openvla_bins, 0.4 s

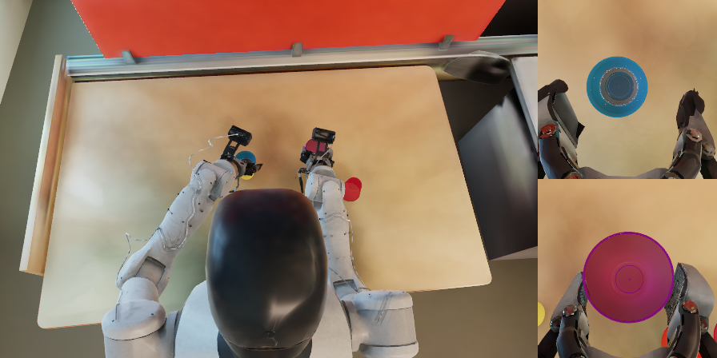R 158 -96 1318, -1 -53 85, 97 18 13, 80. L -77 -64 1277, 32 -27 91, 90 40 -20, 98. Camera 1323, 0 -36 -93

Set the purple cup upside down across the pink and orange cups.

100 142 95 149 75 139 146 145 124 113 101 163 91 188
